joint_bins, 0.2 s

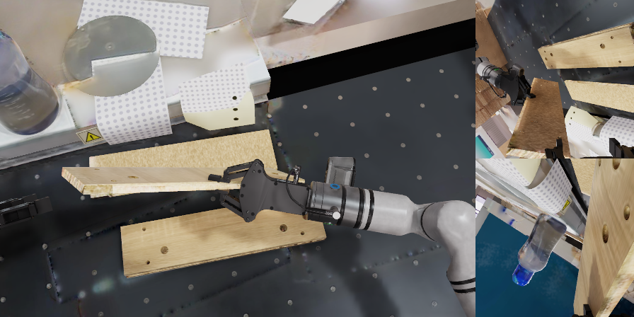R joints 1 115 -91 -102 -78 -58 254, 356 -2 217, 45 89 -2, -76 38 -52, 12. L joints -30 -65 75 54 61 102 22, 377 233 268, 24 -85 -46, 46 52 -72, 61. Camera 155 21 781, 38 -11 -92, -28 -96 0

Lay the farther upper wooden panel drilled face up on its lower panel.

129 124 105 121 105 161 121 0 125 126 137 117 136 119 114 253
